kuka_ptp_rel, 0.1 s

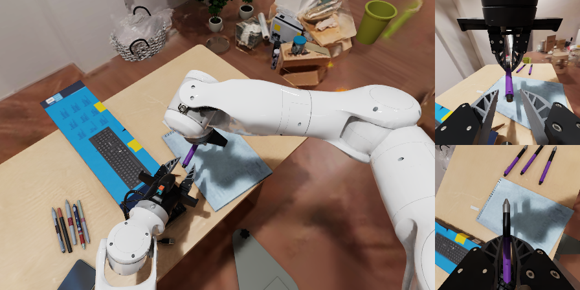R joints -24 -45 19 -95 145 -23 -89, 491 -208 144, 27 -18 -95, -89 -42 -18, 14. L joints 75 -81 -55 -89 0 14 -31, 465 -148 130, 46 -84 -27, -89 -43 -17, 37. Camera 155 2 763, 40 -34 -85, -64 -77 0

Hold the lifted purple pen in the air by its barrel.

R: PTP_REL {A1 1.74, A2 -0.27, A3 -2.68, A4 -0.56, A5 1.38, A6 -2.09, A7 0.62}
R: GRIP(0.0)
L: GRIP(36.0)
